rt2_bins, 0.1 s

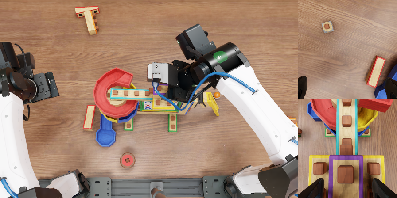R 272 -20 235, 2 47 -88, 100 -4 1, 52. L 273 345 221, 29 8 -95, 30 -95 1, 83. Camera 26 42 910, 31 -2 -95, -1 -100 2

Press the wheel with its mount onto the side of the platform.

0 128 128 128 128 128 128 111 128 128 128 128 128 128 27
